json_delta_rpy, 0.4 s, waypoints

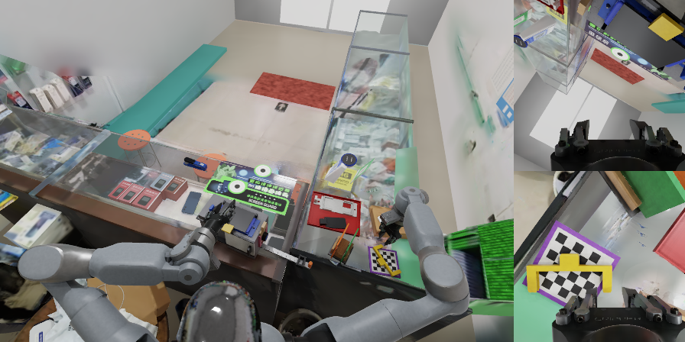R 432 -639 67, 0 0 -100, 96 28 0, 33. L 474 16 347, 89 -32 -33, 14 87 -47, 55. Camera -105 -49 1154, 67 -5 -74, -6 -100 1

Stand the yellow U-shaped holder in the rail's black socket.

{"right": {"position": {"x": -0.2, "y": -1.1, "z": -45.2}, "grip": 0.34}, "left": {"position": {"x": -0.1, "y": 0.0, "z": -0.2}, "rotation": {"roll": 0.1, "pitch": 0.1, "yaw": 0.0}, "grip": 0.55}}
